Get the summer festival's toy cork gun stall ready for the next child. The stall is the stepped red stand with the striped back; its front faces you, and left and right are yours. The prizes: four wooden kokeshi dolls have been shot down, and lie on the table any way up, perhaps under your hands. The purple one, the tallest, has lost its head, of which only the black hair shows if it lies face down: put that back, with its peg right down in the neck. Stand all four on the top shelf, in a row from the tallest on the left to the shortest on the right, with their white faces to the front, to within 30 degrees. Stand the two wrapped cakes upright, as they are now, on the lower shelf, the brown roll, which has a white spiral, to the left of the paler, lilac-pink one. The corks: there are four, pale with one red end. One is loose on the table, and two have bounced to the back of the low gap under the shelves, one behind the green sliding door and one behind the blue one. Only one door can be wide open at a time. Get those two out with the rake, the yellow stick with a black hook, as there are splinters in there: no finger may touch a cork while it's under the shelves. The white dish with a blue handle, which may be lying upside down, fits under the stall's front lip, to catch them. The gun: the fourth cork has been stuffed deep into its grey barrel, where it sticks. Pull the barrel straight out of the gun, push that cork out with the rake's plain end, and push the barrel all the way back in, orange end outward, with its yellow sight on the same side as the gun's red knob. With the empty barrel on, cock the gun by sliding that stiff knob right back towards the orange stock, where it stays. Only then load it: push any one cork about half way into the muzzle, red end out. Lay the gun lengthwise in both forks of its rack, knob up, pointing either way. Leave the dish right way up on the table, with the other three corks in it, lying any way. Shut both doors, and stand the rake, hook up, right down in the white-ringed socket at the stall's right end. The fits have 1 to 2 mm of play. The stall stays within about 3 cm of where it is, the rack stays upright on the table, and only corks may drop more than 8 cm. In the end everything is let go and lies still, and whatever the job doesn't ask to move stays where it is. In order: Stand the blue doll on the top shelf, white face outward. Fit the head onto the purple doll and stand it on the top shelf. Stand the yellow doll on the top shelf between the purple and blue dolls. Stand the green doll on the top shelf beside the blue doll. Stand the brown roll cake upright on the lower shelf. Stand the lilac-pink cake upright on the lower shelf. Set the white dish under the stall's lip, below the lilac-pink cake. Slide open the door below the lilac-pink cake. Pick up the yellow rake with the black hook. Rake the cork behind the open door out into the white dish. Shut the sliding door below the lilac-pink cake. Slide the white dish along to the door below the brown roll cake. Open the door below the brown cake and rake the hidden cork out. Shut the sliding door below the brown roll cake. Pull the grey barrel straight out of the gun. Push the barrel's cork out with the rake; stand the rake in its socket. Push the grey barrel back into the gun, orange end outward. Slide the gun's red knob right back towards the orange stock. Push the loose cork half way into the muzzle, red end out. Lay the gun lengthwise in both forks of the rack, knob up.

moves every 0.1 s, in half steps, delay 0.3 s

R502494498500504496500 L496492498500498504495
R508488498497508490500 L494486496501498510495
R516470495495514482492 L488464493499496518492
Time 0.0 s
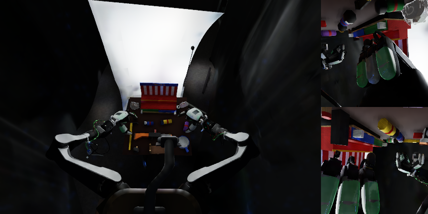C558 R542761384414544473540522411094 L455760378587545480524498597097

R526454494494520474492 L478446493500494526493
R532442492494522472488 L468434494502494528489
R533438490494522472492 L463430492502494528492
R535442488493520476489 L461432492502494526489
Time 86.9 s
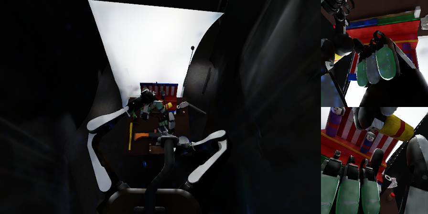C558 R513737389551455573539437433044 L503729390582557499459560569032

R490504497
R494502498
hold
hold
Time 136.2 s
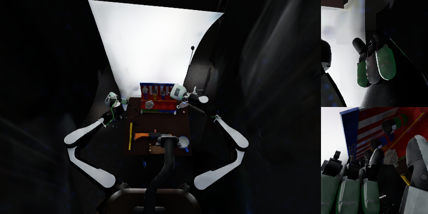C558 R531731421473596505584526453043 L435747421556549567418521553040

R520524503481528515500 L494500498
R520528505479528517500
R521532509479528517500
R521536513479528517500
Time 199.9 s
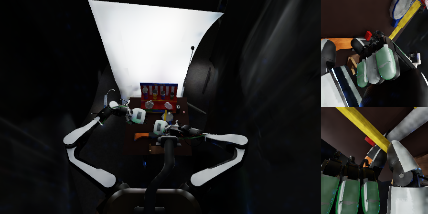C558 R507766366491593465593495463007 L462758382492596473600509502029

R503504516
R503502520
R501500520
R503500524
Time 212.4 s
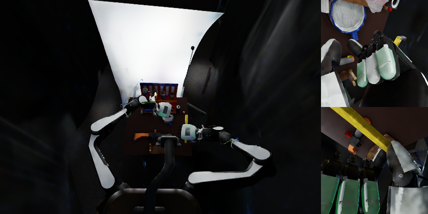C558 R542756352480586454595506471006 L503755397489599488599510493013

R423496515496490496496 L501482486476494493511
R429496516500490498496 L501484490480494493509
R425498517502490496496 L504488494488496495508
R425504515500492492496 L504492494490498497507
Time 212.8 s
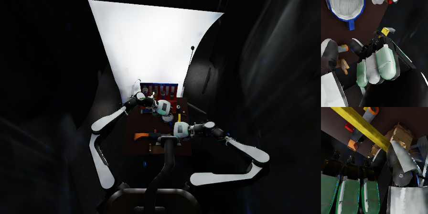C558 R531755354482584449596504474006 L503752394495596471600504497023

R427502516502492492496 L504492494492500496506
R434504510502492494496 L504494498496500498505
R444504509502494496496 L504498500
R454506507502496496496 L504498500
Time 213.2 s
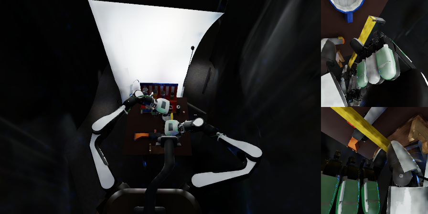C558 R519755357488584447597499477006 L503750392499593462600501500028

R462504506 L504498500
R470504504502496496496 L504498498
R476502503 L504498498
R484500503 L504498500
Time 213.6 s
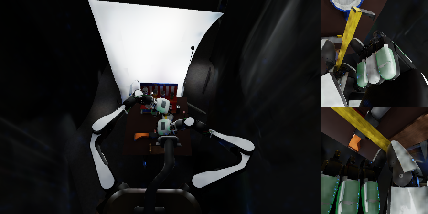C558 R510756358492584446598496479006 L503749392500592461600500500029

R484500503
R484502503500502498497
R482504503 L504498498
R482502503 L504498498
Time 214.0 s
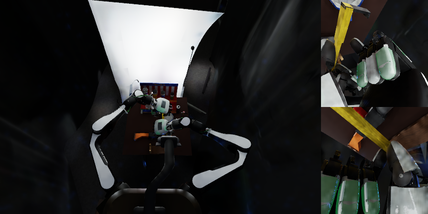C558 R507757359494584446598494480006 L503749392500592461600500500029

R488502503
R494500502
hold
hold
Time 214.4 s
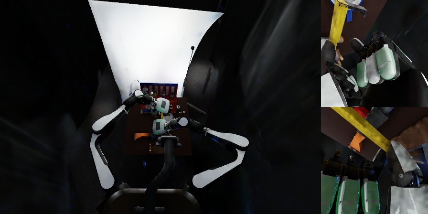C558 R504757359495584446598493479006 L503749392500592461600500500029

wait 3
L502506500
L502512500
L504526502500502502500
L504536502
L504534502
L504528500
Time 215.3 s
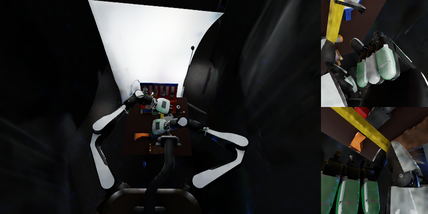C558 R503757359495584446598493479006 L504750392500592461600500500029

L504522502500500502500
L502520502
L504518502
L502520502
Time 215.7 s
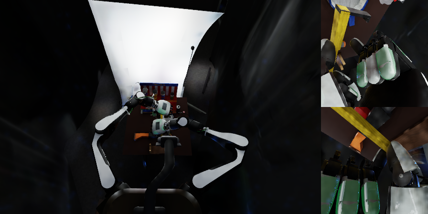C558 R503757360495584446598493479006 L504755392498592461600501499029

L502520500500500502500
L502518500
L502510502500500502469
L500506502500500502469
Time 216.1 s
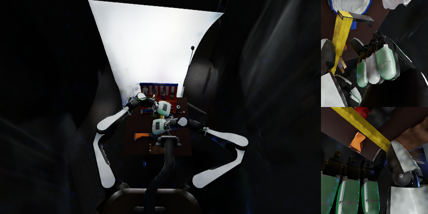C558 R503757360495584446598493479006 L505758392498592461600502499029

L500502502500500500482
L502502500500500500490
L500502500500500500490
L500500500500500500490
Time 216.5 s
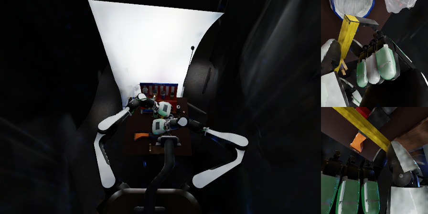C558 R504757360495585447598493479006 L505760392496592461600503498014

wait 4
R500500500500500498528
R500500500500500498528
R500500500500500500520
R500500500500500500513
R500502500500500500509
R502502500500500500507
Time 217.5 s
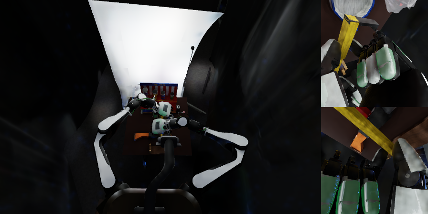C558 R503757360495584446597493479018 L505760392496592461600503498014

R502500500504498500506
R502500500510496499505
R502500496518494501505
R502500492526490502500
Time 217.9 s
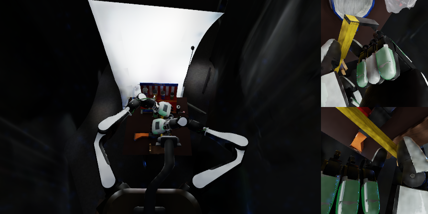C558 R503757360495585447598493479024 L505760392496592461600503498014

R505500490528490502500
R507500488528492502500
R507500488530492502500
R507502488530492502500
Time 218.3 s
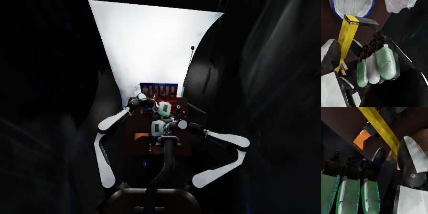C558 R502756360497591458599497485024 L505760392496592461600503498014

R509502487528492500500
R509504485522494501500
R509504487514496501500
R509508487504500502500
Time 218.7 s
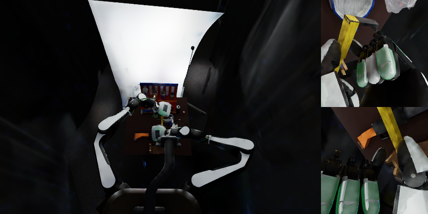C558 R501755359497599485600502495024 L505760392496592461600503498014

R508506494
R506504494
R504502498
hold
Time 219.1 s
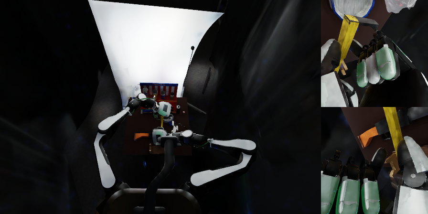C558 R502755358496600496600504499024 L505760392496592461600503498014

hold
R504506504
R504508508502502498500
R504512508
R505514510500502496500
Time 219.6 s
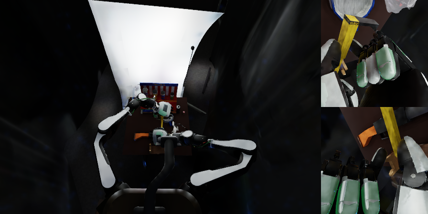C558 R502756357496600495600504499024 L505760392496592461600503498014

R505514510
R503512512
R503512510
R500508504498500498473
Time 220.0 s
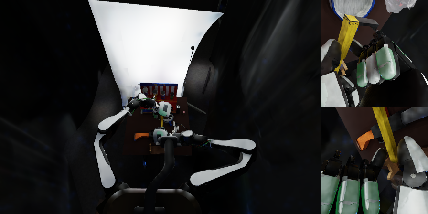C558 R504757359497600495600503497024 L505760392496592461600503498014

R500504502498500498473
R498500502502498500485
R498500502502500500492
R500500502502500500492
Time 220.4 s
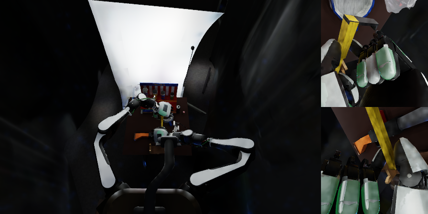C558 R505759360498600495600501496017 L505760392496592461600503498014

R498498500502498500492
hold
hold
hold
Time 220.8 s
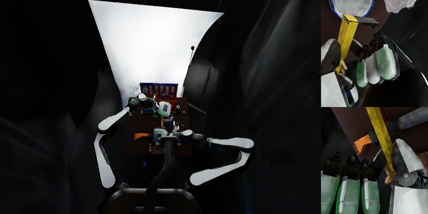C558 R505760360498600495600501496010 L505760393497592461600503498013

hold
L500500500500500500523
L500500500500500500523
L500500500500500500517
L500500500500500500510
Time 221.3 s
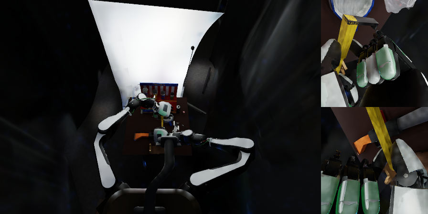C558 R505760360499600495600501496010 L505760393497592461600503499013

L500500500500500500507
L500500500500500500506
L502478498500500500505
L502456496
